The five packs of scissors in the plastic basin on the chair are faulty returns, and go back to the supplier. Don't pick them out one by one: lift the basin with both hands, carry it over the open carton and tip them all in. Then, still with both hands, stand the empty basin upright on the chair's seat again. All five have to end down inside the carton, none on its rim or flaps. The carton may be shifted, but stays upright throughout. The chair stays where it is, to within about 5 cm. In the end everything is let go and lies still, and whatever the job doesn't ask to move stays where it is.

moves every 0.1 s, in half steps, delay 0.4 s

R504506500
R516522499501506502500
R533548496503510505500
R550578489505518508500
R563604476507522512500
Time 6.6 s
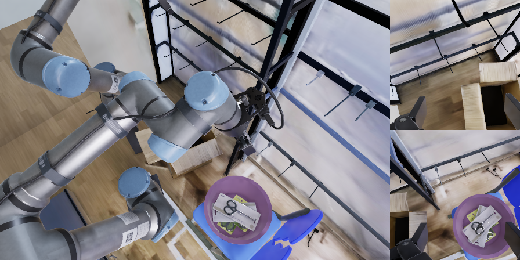C561 R532654330543589518536501407088 L467654491544588518539500408087

R568628462509528514500
R568648443510530515500
R562666425512534516500
R549680405515536516500
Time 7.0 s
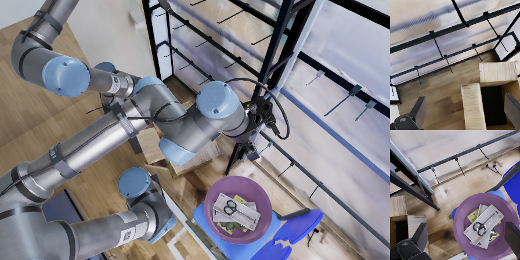C561 R539663328541590517529504404088 L467654491544588518539500408087

R527688390517540515500
R503690377517540515500
R477686375519542514500
R454676375520540513500
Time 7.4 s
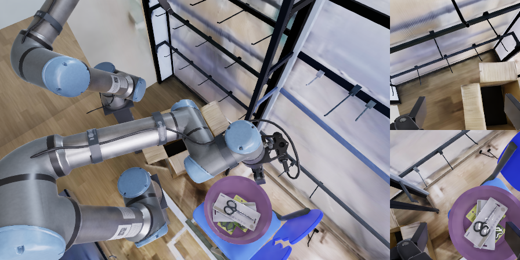C561 R551690318536592515509513401088 L467654491544588518539500408087

R432662385521540510500
R417642399520538509500
R408624414519536507500
R407602431516532506500
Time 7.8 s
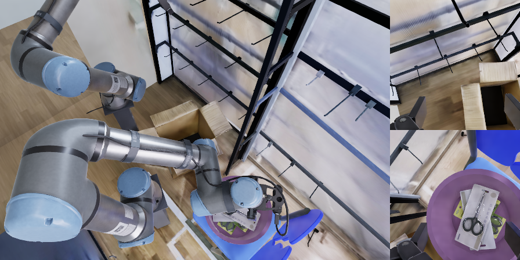C561 R551724296531593517482524404088 L467654491544588518539500408087

R412582447515528505500
R423560464512524504500
R440542476511518502500
R464524488506510501500
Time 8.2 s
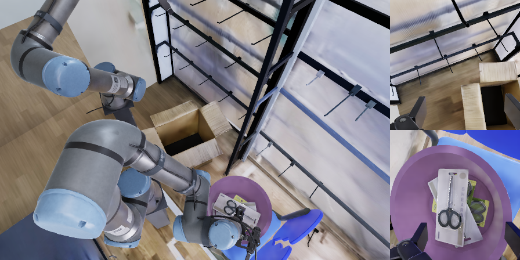C561 R536749278531593521459533415088 L467654491544588518539500408087

R484510494
R496502498
hold
hold
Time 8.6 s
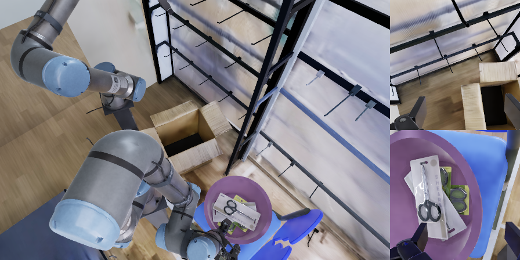C561 R523760272532592524447538424088 L467654491544588518539500408087

hold
L502506496500504500500
L507524489500512504500
L514550474501526509500
L524578459502540515500
L527602442502554518500
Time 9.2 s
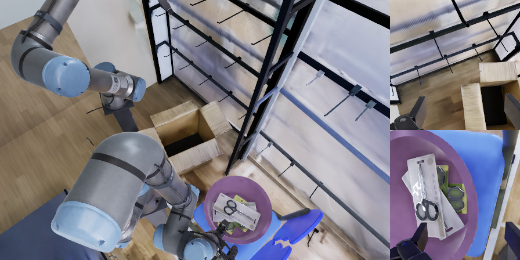C561 R522761271532592524447539425088 L467654491544588518538500408087

L527624423501566521500
L521640406501576523500
L512654388502584525500
L499662375502590525500
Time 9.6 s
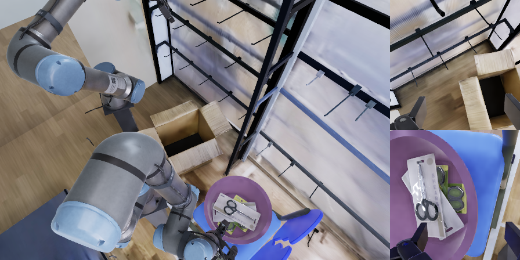C561 R522761271532592524447538425088 L469663486541591511522503402087

L481666363502596525500
L463666355502600525500
L441662355499602524500
L421654361498602523500
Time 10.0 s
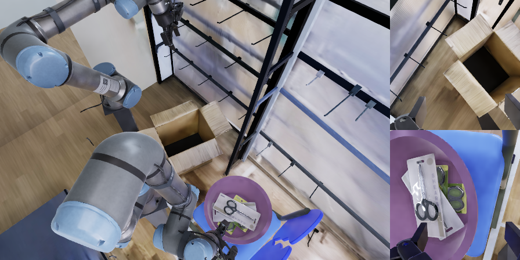C561 R522761271532592524447538425088 L473693465526596493466503406087

L404642371495600522500
L393630383496596519500
L385614400494588520500
L385598419495580518500
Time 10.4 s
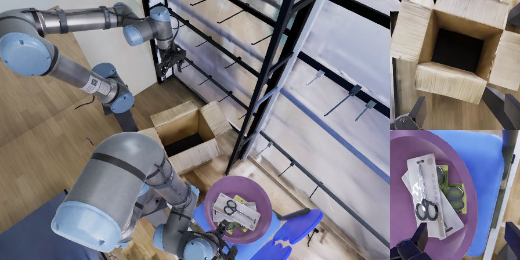C561 R522761271532592524447538425088 L465719443506599484422495438087

L392580438495570518500
L407562455494558513500
L429544470496542509500
L456526483499526506500
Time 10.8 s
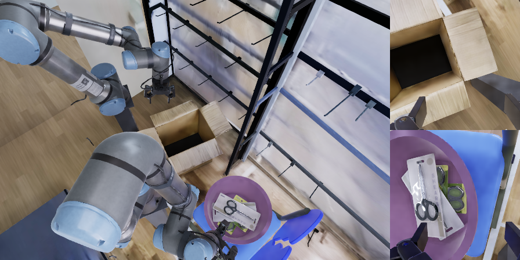C561 R522761271532592524447538425088 L446741422484597484402482492087

L480512494499510503500
L494504499
hold
hold
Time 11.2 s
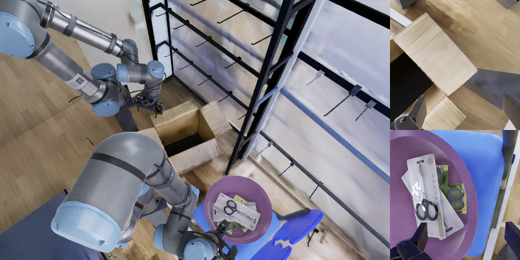C561 R522761271532592524447538425088 L431752414472595489407475526087

hold
L506500498499502498500
L526498493497504495500
L555496486494506490500
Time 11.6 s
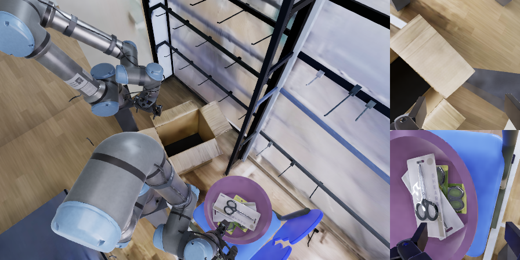C561 R522761271532592524447538425088 L429753414471595489407475528087

L590492478489508483500
L617492471485512476500
L642492462482514471500
L661494452480518468500
L679496443478520465500
L690500434475524461500
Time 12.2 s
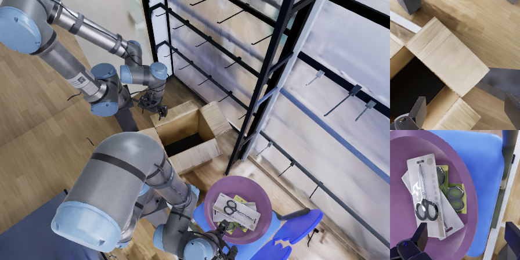C561 R522761271532592524447538425088 L443752410479597485407485534087

L696502425473528458500
L696506416474530455500
L690512408473532453500
L677518402474532452500
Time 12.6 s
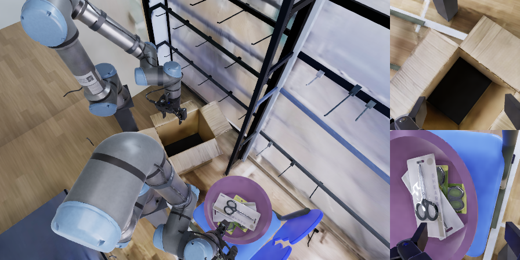C561 R522761271532592524447538425088 L474751401498596473411511545087

L662524397474534452500
L642528396476536451500
L622534397477536453500
L598538400478534455500
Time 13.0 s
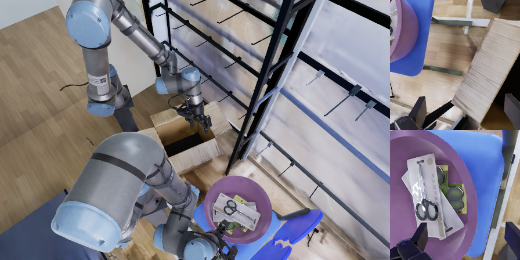C561 R522761271532592524447538425088 L505753387516589458426539555087

L573540406480532458500
L551542413483530461500
L533540422485528465500
L520538435488524470500
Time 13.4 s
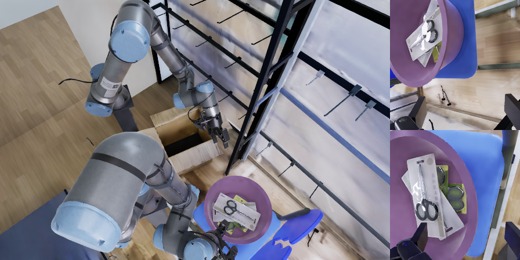C561 R522761271532592524447538425088 L532759366530572438460569560087

L510530449491518475500
L504524462493514481500
L501516476495508489500
L500508488497504495500
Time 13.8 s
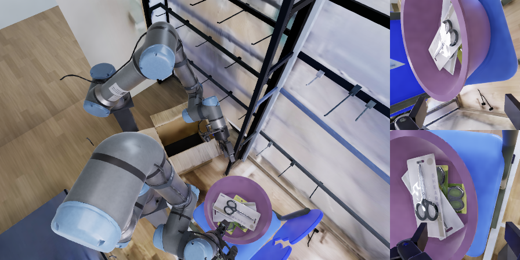C561 R522761271532592524447538425088 L539765353533559427485580558087

L500502496
hold
hold
hold
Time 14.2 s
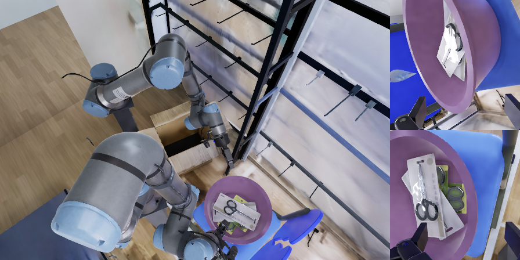C561 R522761271532592524447538425088 L540769347533552422498583555087

R506510494507498493463 L501504497500502500463
R511518488516496485463 L502508496500502500463
R514522484520496480465 L504512495500502500464
R515520486522496479482 L506514494498502501480
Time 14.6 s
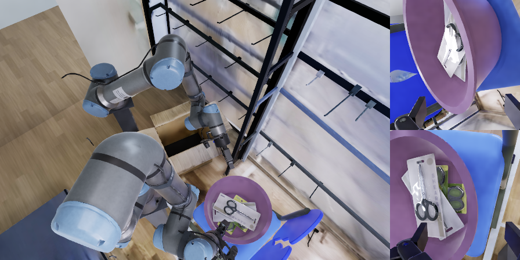C561 R522761271532592524447538425088 L540769347533552422498584555087

R515520486522494479500 L506512494498502501495
R518522487524494478500 L506512494
R516522488524492478500 L506512494500502500500
R510514494516496485500 L504510495
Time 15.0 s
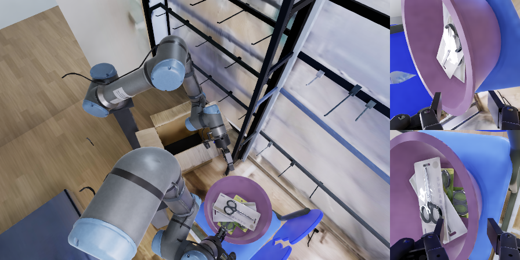C561 R523764269539586533452550428052 L541771346533552421499584555052

R510512494517496482500 L503510493498504501500
R511512495517496482500 L503510493
R512516493519494481500 L503510493
R512512497518494484500 L503510493
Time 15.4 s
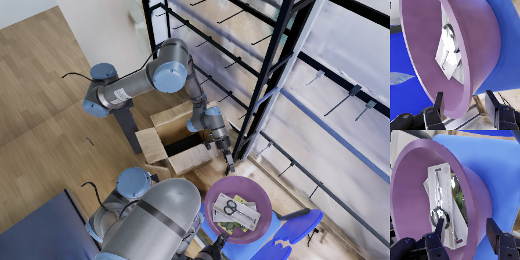C561 R526768267549574546462565435051 L542773345532552420499584554049

R511512498520496483500 L505510492501502502500
R511512498520496480500 L506510491
R510512501515496486500 L506510491
R509510504511496491500 L504510491
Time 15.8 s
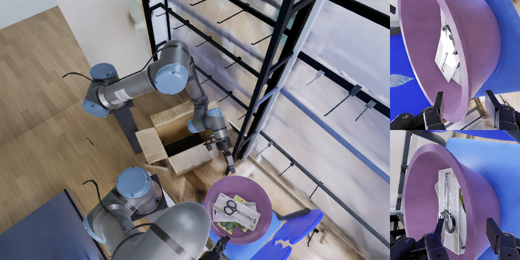C561 R528770266555563555472576441051 L542774344530551420500584554049

R510510505506498494500 L504508491500502500500
R508508505506498494500 L504508491
R509508504506498494500 L505506492
R507506503507498496500 L503508493
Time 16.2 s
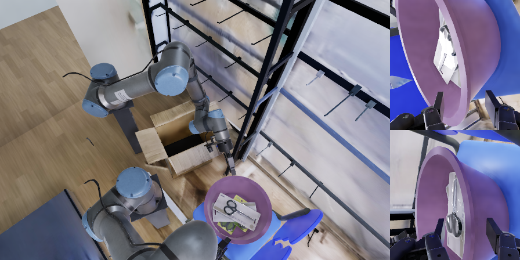C561 R530772265559551563481584449051 L543776343529552419499584554049

R507506503504500495500 L503506493
R504504502504500495500 L503506493
R507504503 L503504493
R507504503503498498500 L502504496
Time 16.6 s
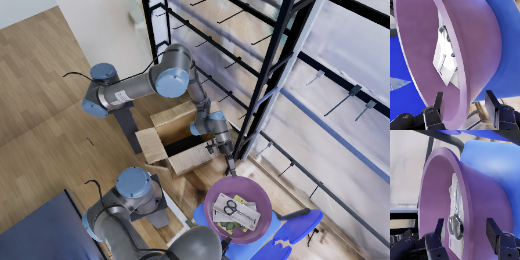C561 R532774266560546566485587453051 L544778341528552419500584554049

R504504502503498498500 L502504496
R504504502 L502504496
R504504502503500498500 L502504496
R504504502503500498500 L501504497
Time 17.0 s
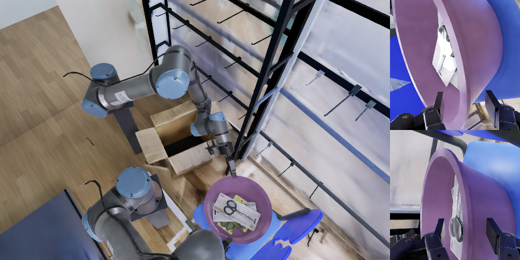C561 R533775266561543566487588454051 L544778340528552419500584554049

R504502502 L501504497498500501500
R504502502 L502504496
R505502504 L501502494
R505502504 L502502496
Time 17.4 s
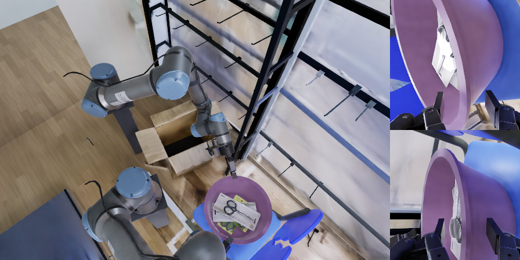C561 R533775267561542568488589456051 L545779339528552419500584554049

R503502505 L501504494
R503502505 L502504496
R503502505 L502502496
hold
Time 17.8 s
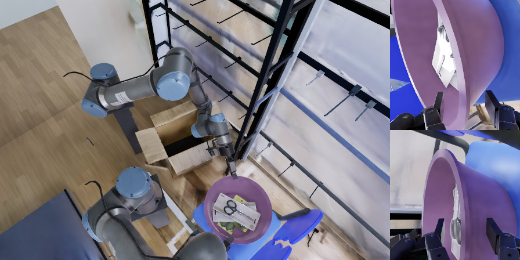C561 R534776267561541568489589456051 L545779339528551419499585553049

hold
hold
hold
R500500500502500499460 L500502500500500500460
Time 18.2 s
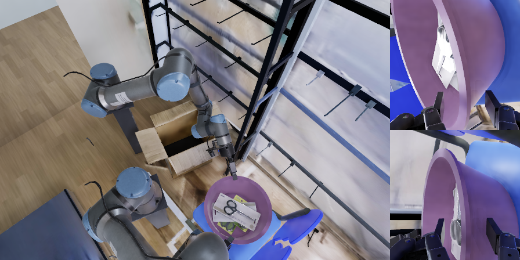C561 R535776268561541568489589456051 L545780338528551419499585553049

R500500500502500499460 L500502500500500500460
R500498500500500500460 L500500500500500500460
R500498500500500500469 L500498500500500500467
R500498500500500500485 L500498500500500500482
R500498500499500498489 L500498500500500500486
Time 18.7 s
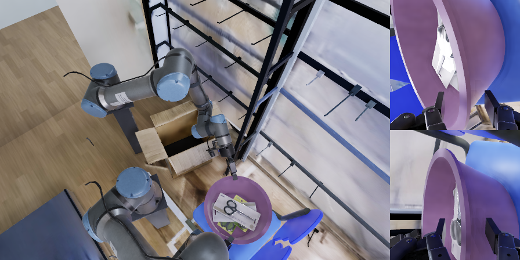C561 R535776268561540568489590457041 L545780338528551419499585553040

R500498500500500500489 L500498500500500500486
R500500500500500500489 L500498500500500500486
R490480511 L490478511
R481460519 L481458519
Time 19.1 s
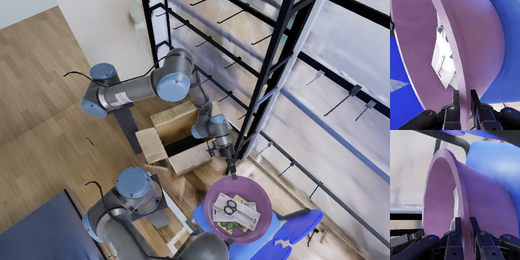C561 R535776268561540568489590457012 L545780338528551419499585553014

R475442528 L476440525
R477442527 L478438526
R478442528 L477438527
R477444527 L477440527
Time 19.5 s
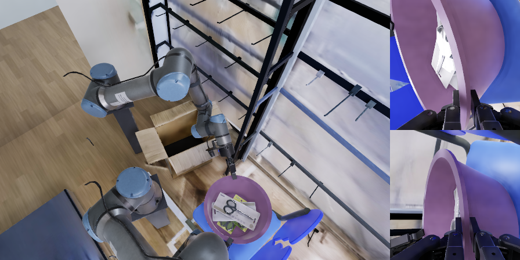C561 R533773269561540568489590457011 L544778339528552419499585553014

R485462517 L485458517
R492480510 L491476508
R499496503 L498492501
L498494501
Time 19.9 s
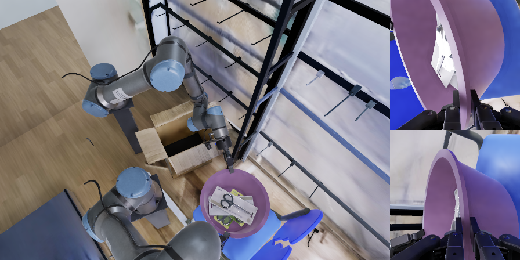C561 R529764273561540568489590457011 L540769344528552419499585553014

L500494500
L500494500
L500494500
L500496500
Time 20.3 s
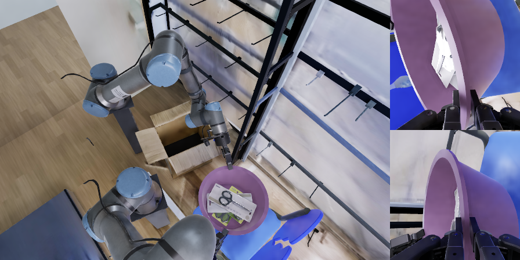C561 R528761275561540568489590457011 L538765345528552419499585553014

L500496500
L500496500
R495496508 L493492507
R490492518500498500490 L486488516
R486490523 L480484525502498499490
R486490523500496500490 L482482523
R488492522502496499490 L479484523502496499490
R491492523502494499490 L479486523
R491494523 L477488524500496500490
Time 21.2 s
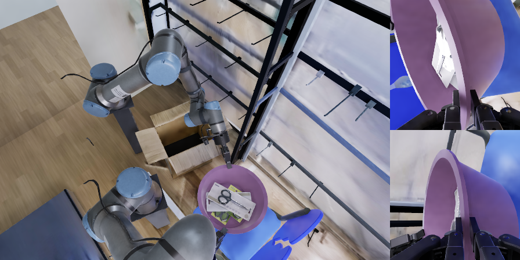C561 R527760277561540568489590457011 L537764347528552419499584553013

R491494523501496502490 L481488522500496500490
R492494521500496500490 L481488522500494500490
R492496521501494502490 L481488522
R491496523500494500490 L479490523502494499490
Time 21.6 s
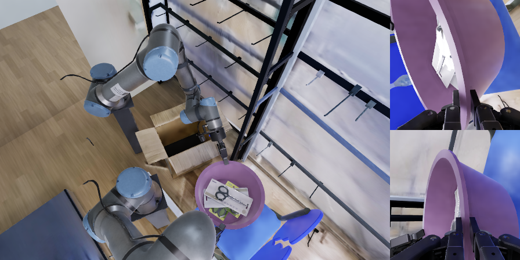C561 R524759281559539571491590458011 L532762352530553420497584554013

R491496523500494500490 L478490521
R492496521500494500490 L478490521502494499490
R492496521500494500490 L478490521500494500490
R491496523502494499490 L478490521500494500490
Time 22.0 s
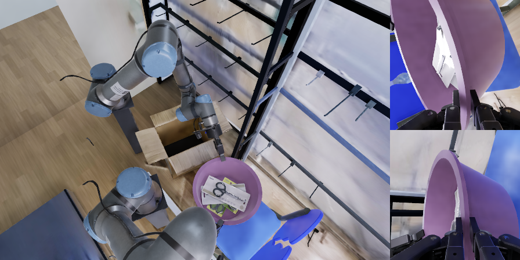C561 R523758285556539573491590458011 L529761356532553421495584555013

R491496523502494499490 L480490520500494500490
R492496521502494499490 L480490520
R491498523501494502490 L478490521502496499490
R489498524501494502490 L476490522502496499490
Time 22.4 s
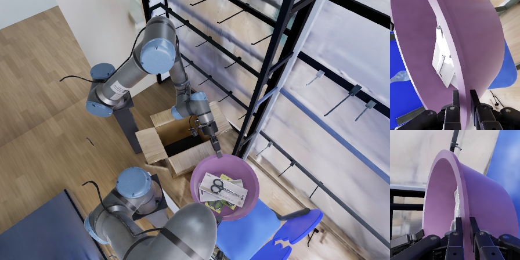C561 R522758288554539574492590458011 L525760359535554423493583555013

R489496524 L476490522502494499490
R489496524500494500490 L478492521
R488496522501494502490 L476492522501494502490
R488498522501494502490 L476492522
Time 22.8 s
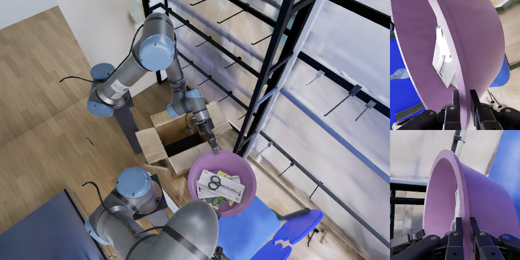C561 R520757293551539577494591459010 L521759364537555425491583556013

R488498522501496502490 L478490521499494503490
R489496524499494503490 L478492521499496503490
R488496522499494506490 L475492521499494506490
R488496522500494507490 L475492521499496506490
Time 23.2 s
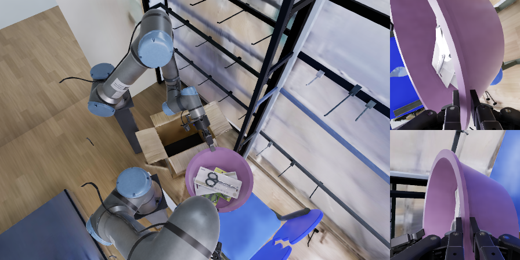C561 R518757296548539579494591459010 L516758367539556427488582556013

R490496521500496507490 L477492519499496506490
R490496521500494507490 L477492519499496506490
R488494522498494508490 L474492519500494507490
R488494522498494508490 L474492519498494508490
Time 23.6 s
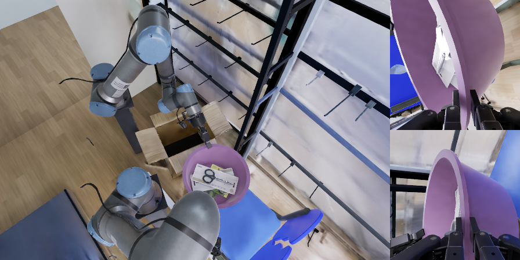C561 R516756300545540580493591459010 L513758371540556427485582555013

R490494521498494508490 L477492519498494508490
R490496521498494511490 L476492518498494508490
R487496520498494511490 L476492518498494511490
R488496522497494514490 L474494519498494511490
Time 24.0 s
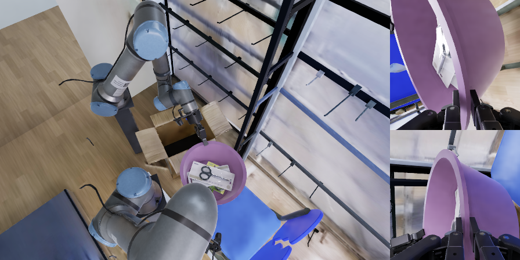C561 R514755304540542581490590458010 L508757374539558429479581554013

R488494522499494513490 L475494521498496511490
R489494524497494514490 L475492521498496511490
R488494522497494514490 L475492521497494514490
R489494524497494514490 L474492519497494514490
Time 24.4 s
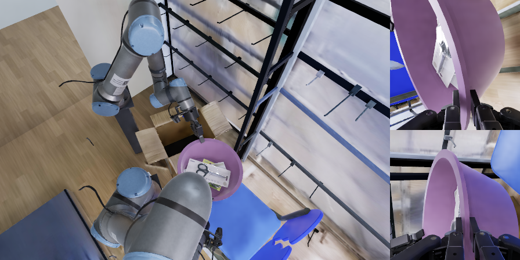C561 R512754307534545582486589457010 L504756378538560429472580553013

R490494521496494512490 L476492518496494512490
R489494524496494512490 L477492519496494512490
R489494524495494515490 L475494521497494514490
R491494523497494514490 L477492519497494514490
